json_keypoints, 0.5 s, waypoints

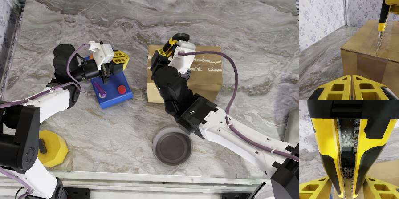R 394 -23 238, 95 12 -30, 0 -93 -37, 35. L 413 103 171, 41 -90 -14, -91 -42 0, 0. Camera -3 -5 935, 35 3 -94, 4 -100 -2
{"right": {"points": [280.0, -38.2, 273.2, 393.6, 1.9, 247.8, 393.8, -48.8, 227.5]}, "left": {"points": [362.9, 211.2, 188.1, 403.5, 99.1, 171.3, 421.7, 107.5, 171.3]}}

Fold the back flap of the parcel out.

{"right": {"points": [278.4, -80.2, 278.4, 390.9, -53.6, 244.6, 391.5, -72.3, 237.7]}, "left": {"points": [362.9, 211.3, 188.3, 403.5, 99.2, 171.5, 421.6, 107.5, 171.5]}}
